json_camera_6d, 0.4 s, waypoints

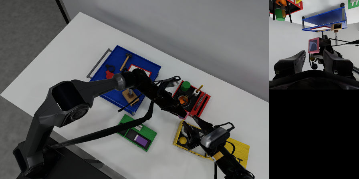R 210 120 643, -49 -69 54, -87 41 -27, 43. L 175 90 669, 77 60 22, -29 2 96, 40. Camera 835, 0 -39 -92
{"right": {"position": [0.210, 0.120, 0.643], "rotation": [0.039, 0.604, 0.796, -0.873, 0.408, -0.266], "gripper": 0.043}, "left": {"position": [0.175, 0.090, 0.669], "rotation": [-0.565, 0.803, -0.190, -0.292, 0.020, 0.956], "gripper": 0.040}}

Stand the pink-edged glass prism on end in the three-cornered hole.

{"right": {"position": [0.209, 0.120, 0.642], "rotation": [0.038, 0.606, 0.794, -0.876, 0.402, -0.265], "gripper": 0.042}, "left": {"position": [0.176, 0.088, 0.664], "rotation": [-0.563, 0.805, -0.185, -0.282, 0.023, 0.959], "gripper": 0.000}}
